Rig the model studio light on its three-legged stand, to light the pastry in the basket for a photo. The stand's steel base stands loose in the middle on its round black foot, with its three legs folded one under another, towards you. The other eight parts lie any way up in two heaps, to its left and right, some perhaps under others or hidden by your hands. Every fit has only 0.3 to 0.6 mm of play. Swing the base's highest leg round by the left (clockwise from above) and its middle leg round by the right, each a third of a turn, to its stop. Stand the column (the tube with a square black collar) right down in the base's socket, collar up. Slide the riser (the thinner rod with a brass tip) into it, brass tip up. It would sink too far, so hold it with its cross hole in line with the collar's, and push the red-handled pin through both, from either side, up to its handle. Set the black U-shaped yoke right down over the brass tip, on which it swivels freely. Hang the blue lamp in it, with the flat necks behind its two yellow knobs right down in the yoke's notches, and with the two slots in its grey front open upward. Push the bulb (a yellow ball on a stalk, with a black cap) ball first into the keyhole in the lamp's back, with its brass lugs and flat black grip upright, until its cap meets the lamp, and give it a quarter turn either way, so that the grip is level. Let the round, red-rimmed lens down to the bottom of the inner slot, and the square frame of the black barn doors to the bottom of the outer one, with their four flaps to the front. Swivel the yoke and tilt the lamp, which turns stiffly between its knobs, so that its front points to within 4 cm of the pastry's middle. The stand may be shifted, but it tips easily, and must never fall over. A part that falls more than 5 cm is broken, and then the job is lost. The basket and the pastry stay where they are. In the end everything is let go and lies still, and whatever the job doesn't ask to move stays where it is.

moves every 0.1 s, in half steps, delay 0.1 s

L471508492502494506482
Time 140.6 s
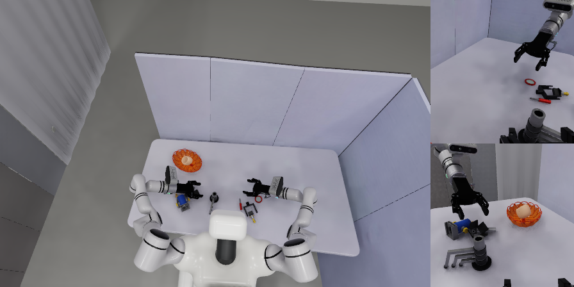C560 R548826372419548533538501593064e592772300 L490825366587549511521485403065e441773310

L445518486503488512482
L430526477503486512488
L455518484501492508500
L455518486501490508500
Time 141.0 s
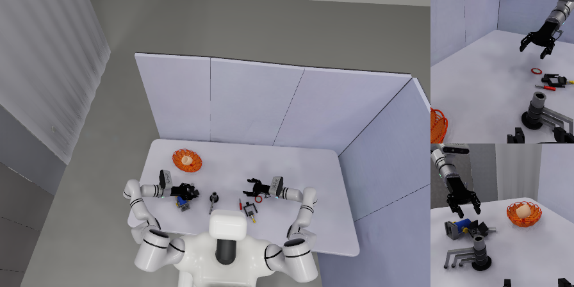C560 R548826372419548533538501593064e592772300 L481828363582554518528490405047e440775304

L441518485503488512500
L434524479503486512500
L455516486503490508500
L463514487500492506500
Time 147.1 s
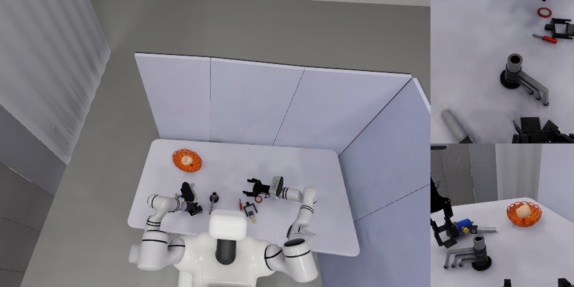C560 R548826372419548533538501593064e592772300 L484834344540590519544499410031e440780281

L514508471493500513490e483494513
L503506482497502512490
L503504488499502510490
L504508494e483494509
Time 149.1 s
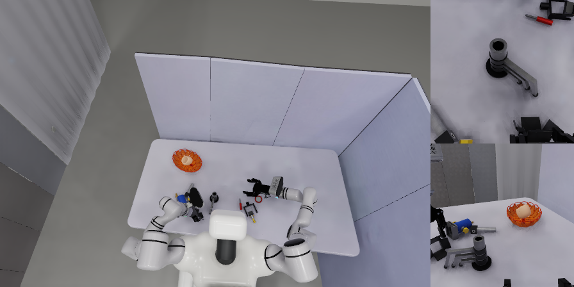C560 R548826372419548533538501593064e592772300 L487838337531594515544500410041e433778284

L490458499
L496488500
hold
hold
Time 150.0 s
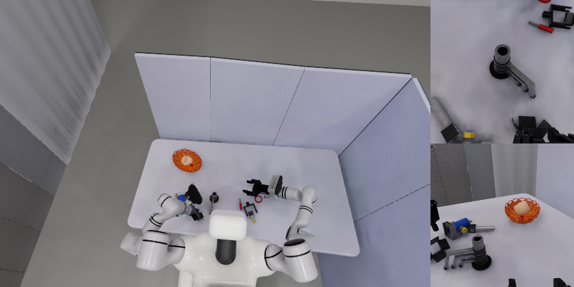C560 R547826372422553533542506591043e590774298 L488833338531594514552496414018e433777289

R472512470471516484467 L566500527489466491492
R472512474473516482479e486512473 L566500527489466489500e537502537
R472512474473518482494e494508478 L564502527487466489500e529498540
R476510476475520482500 L562502529489468491500
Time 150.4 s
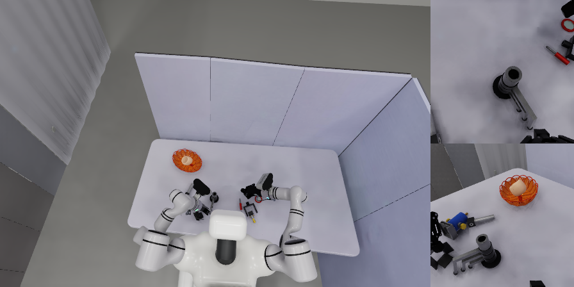C560 R541828366433568529555520581000e584777292 L500834343533593514572485432000e443779295

R478510478476520482500 L562500527489468493500
R483506483487510489500 L541498517494480494500e514494529
R481504485487510487500e508498503 L519496507e482488527
R478508482479520484500e509496509
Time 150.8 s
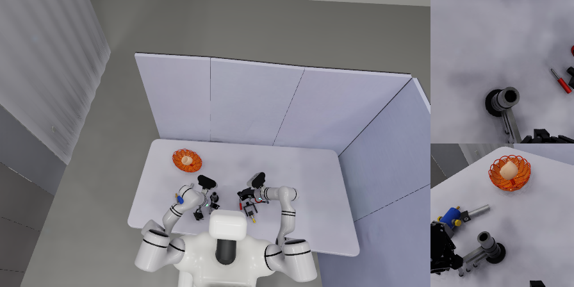C560 R537830362444579525567525570000e580779291 L510834347535593514582477448000e448779300

R487504489489510487500
R489504491491510489500 Le477488518
R485504487487516487500e501496514 Le470484522
R479502486487512489500e508492519
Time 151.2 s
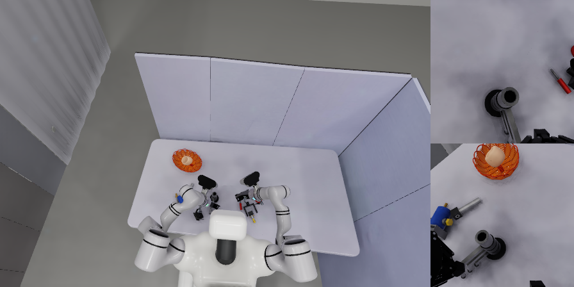C560 R534831359454586522577526558000e580778292 L510834347535593514582477448000e445777303

R494500494495504492500
R498500496495506492500
R494502494495508492500e511492515 Le474482522
R487500493496506494500e518490519 Le472480524
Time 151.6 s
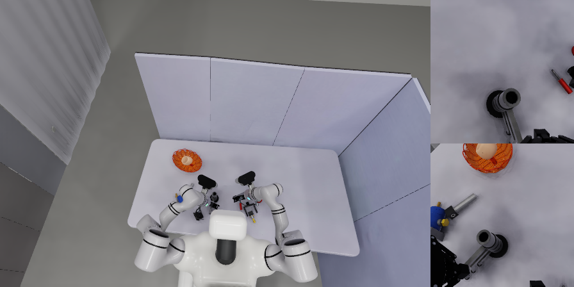C560 R532832357460590520582525551000e581777295 L510834347535593514582477448000e443776304

R494500496496506494500
R494500496495506492500
R491502493495506492500e508488521
R491502493496504496500e522486522
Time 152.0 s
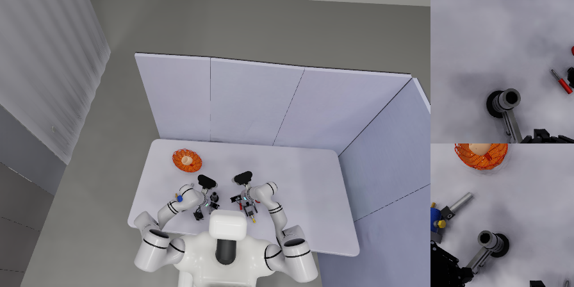C560 R530832356465592518586523546000e582776298 L509834348535593515582478447000e441775306

Le485488515
Le487488513
hold
hold
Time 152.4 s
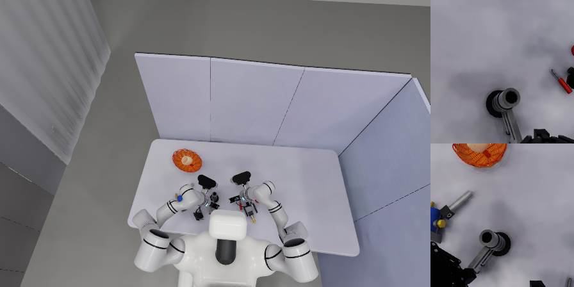C560 R530832356467593517586523545000e585774300 L509834348535593515582477447000e439773308

hold
L502530498
L502560498
L472546500
Re531484518 L450514506
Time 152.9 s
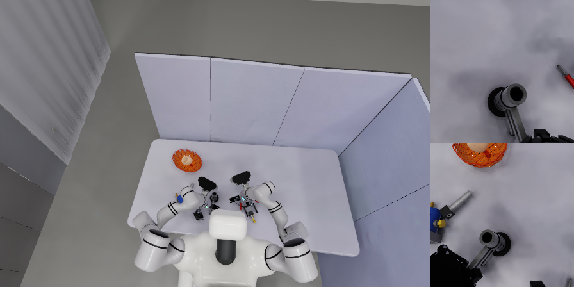C560 R530832356467593517586523545000e585774301 L509840347535593514582477447000e438774306

R472502496e518482525 L443500517
R447504494 L452500522
R431504489 L462500521
R429504488e476490528 L466500527
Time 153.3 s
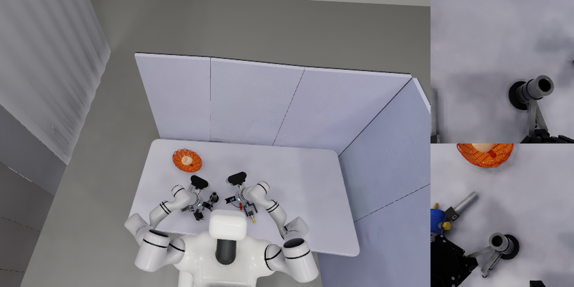C560 R523833355467593517587523545000e585772304 L500841350535593514582477447000e432772304

R427504488e477484534 L471500534
R433502489 L475498536
R433502489 L483498539
R427504488 L489498543
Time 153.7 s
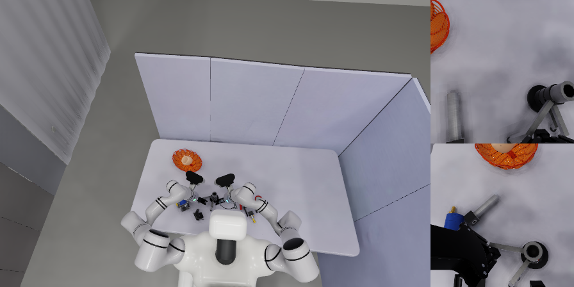C560 R510834353467593517587523544000e578771309 L494841357535593514582477447000e430770306

R429504486e466478533 L493496543
R449524490e484480529 L502496550
R470542496 L509498559
R490558497 L518494555
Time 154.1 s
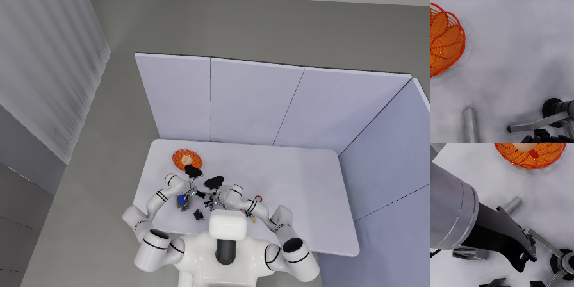C560 R498837351467593517586523545000e572769312 L492842366534593514582478448000e431768312

R492560495 L525494540
R525540486e535494505 L518496521
R546512476e563490509 L509496507
R567502489 L496474498500492500500
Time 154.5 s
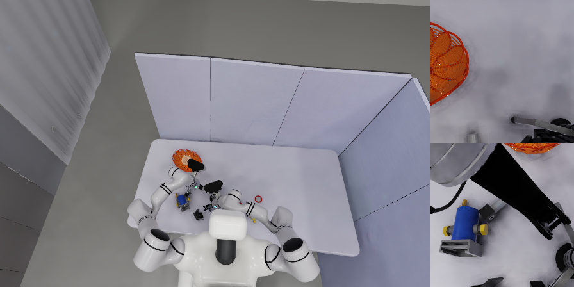C560 R499845349466592517586523546000e574769311 L495841372535593514582478447000e435765317

R574506496 L492448495500484500500
R569506507 L482434499502490500500
R563504515e555478510 L476434502e485486507
R539502513e537478515 L482456503e492490507
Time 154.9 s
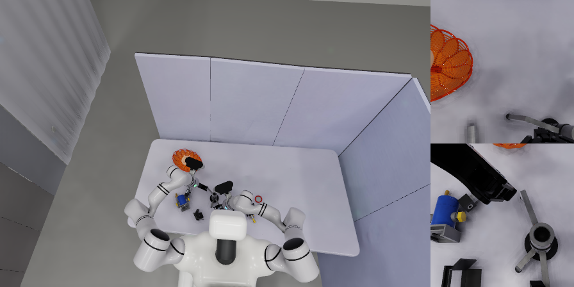C560 R512846349466593517586523546000e586768310 L494831371534592517585477453000e433764317

R536502525 L494484500
R535502535
R538502555
R527500558
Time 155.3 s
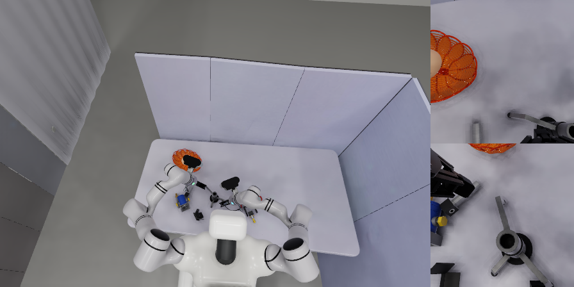C560 R519846356467593517586522546000e591764313 L492828371534593517585477453000e432763318

R512498551
R503498540
R498498520
R496498506
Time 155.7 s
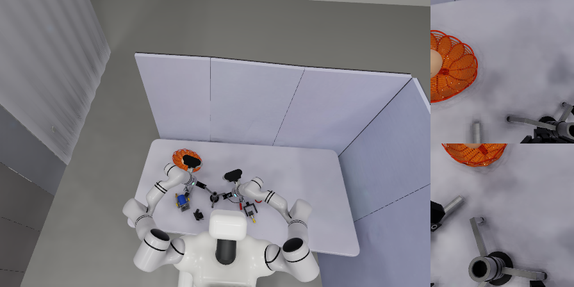C560 R522846365467593517586522545000e590761317 L492827371534593517585477453000e432763318

R502478494498508500500
R505462492498514500500
R508464495500512500500
R514474497500508500500
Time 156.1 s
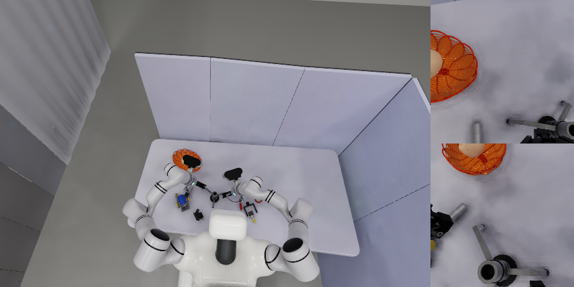C560 R521841365467593519588523541000e591760318 L492827371534593517585477453000e432763318

R512476497
R512478499
R508484497
R506486498
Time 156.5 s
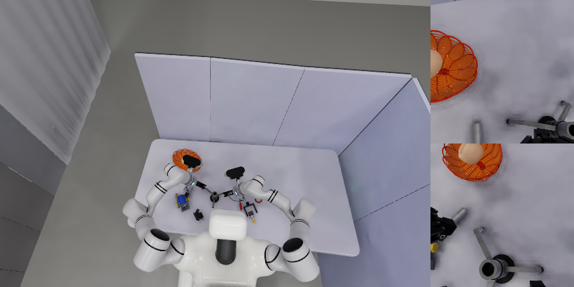C560 R523836364468593520589523539000e593759318 L492827371534593517585477453000e432763318

R504488498
R504488500
R504490498
R504490498
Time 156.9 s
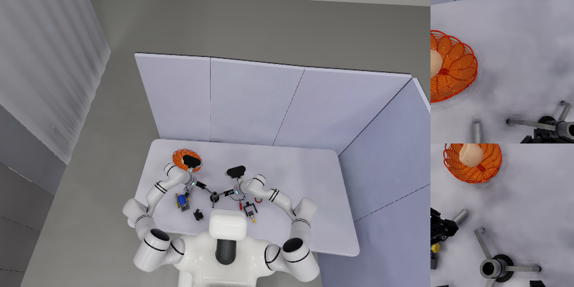C560 R524834365468593520589523539000e594758318 L492827371534593517585477453000e432763318

R504492498
R502494498
hold
hold
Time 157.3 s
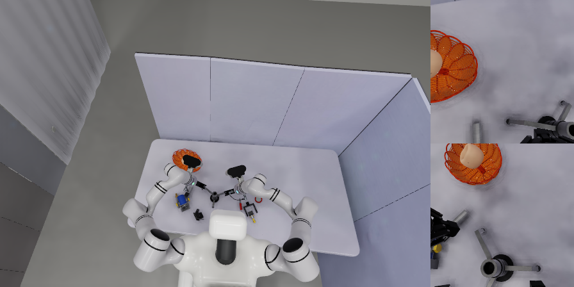C560 R524832364468593520589523539000e594757319 L492827371534593517585477453000e432763318

hold
hold
hold
hold
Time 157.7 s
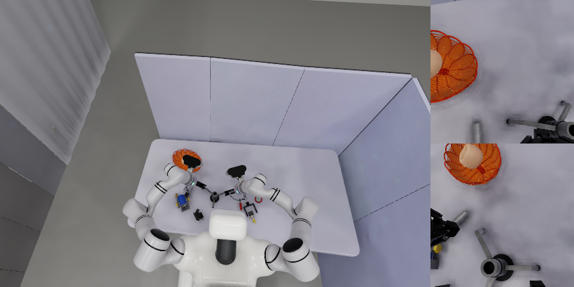C560 R524832364468593520589523538000e595757319 L492827371534593517585477453000e432763318

hold
hold
L473502488494500498531
L446506476490498497531
L424510472488496499524
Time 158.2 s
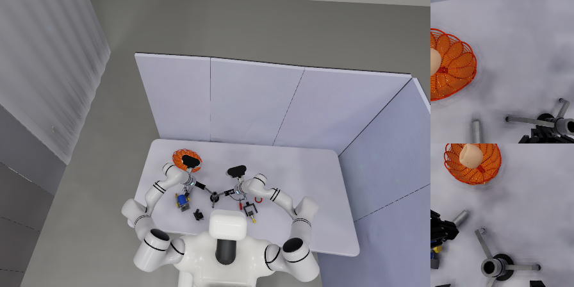C560 R524832364468593519589523538000e595757319 L490827370535592515585475453016e430763317

L452508482492496499506
L452506482492496499500
L444506474490498497500
L423508470488496499500
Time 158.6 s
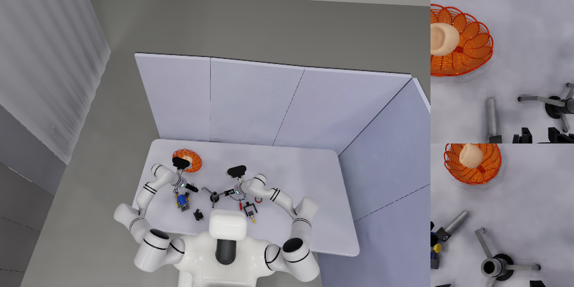C560 R524832364468593519589523538000e595757319 L479829366537593509585471455030e424762313

L452506482492496499500
L454506482492496499500
L444504476490498497500
L432508471488496499500
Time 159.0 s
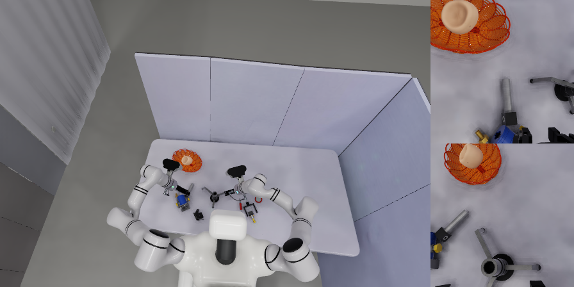C560 R524832364468593519589523538000e595757319 L469830361538593504585467458030e419760309

L454506480490498499500
L465504483492498499500
L465502487494498498500
L465502487494498498500
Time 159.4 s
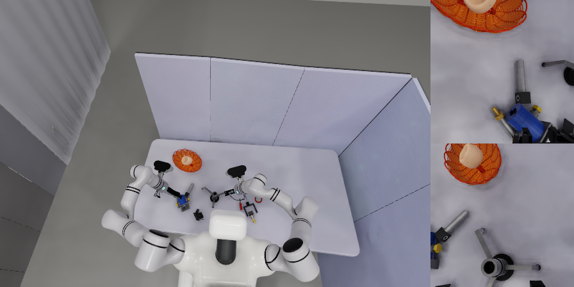C560 R524832364468593519589523538000e595757319 L459831357539592499585464461030e416758307

L471502488e500502496
L479502490496498500500e502504496
L483504489
L485504493496500498500
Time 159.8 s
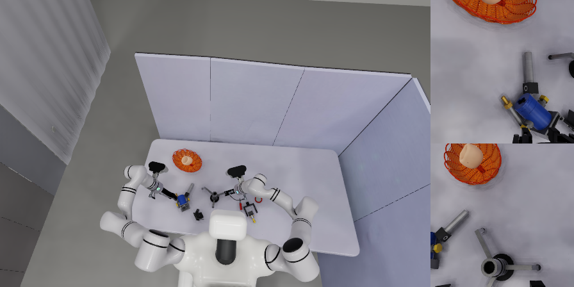C560 R524832364468593519589523538000e595757319 L454831355539592497585463463030e415758306

L486502495
L490500495
L492500495
L487502493498500500500
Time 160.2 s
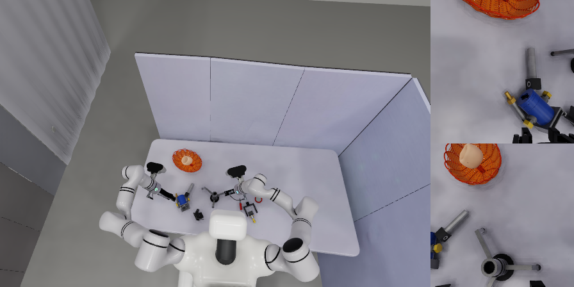C560 R524832364468593519589523538000e595757319 L452831354539592495585462464030e414757306

L490500497
L494500498
hold
hold
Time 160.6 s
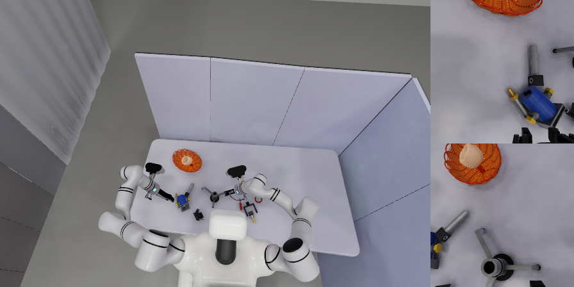C560 R524832364468593519589523538000e595757319 L450832354539592494585461464030e414757306

hold
L522512518507498509500
L543524535516498519500
L551524536518502519500
L547526536518502519500
L549528540518500521500
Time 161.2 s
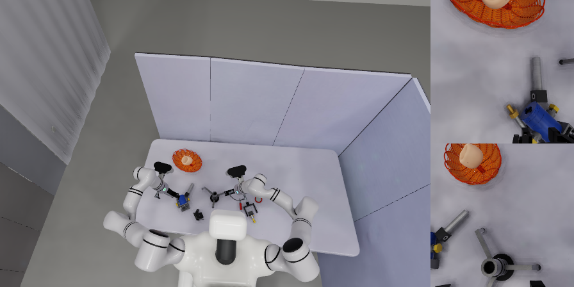C560 R524832364468593519589523538000e595757319 L457836360528596503589475463030e418761307

L553524538518502519500
L549524538518502519500
L545524535515500517500
L541520531513502515500
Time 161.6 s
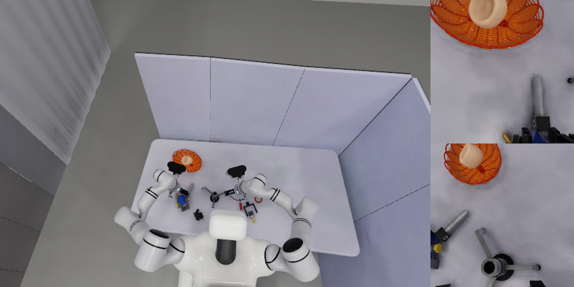C560 R524832364468593519589523538000e595757319 L466841367514598515592492462030e426765310

L534516525509502511500
L519510515504500506500
L511512509
L502518506
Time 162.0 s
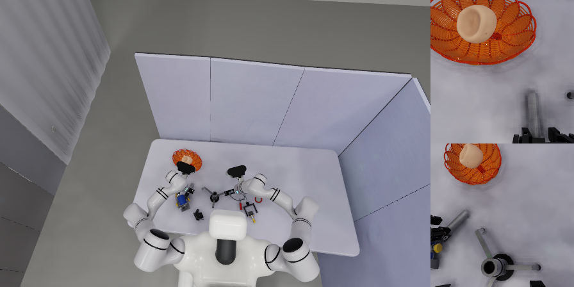C560 R524832364468593519589523538000e595757319 L471844371508598520592500461030e432767313

L504520504
L504516504
L502512504
L502510504
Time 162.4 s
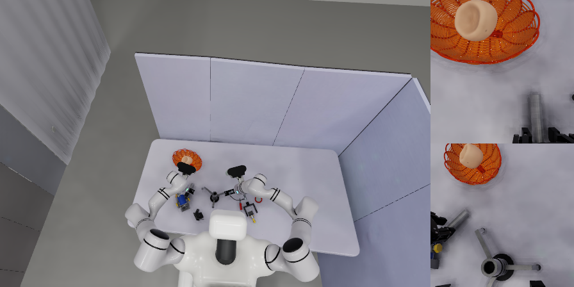C560 R524832364468593519589523538000e595757319 L472847372508598520592500462030e433768313

L502512504
L502512502
L502508502
L502504502502502502476
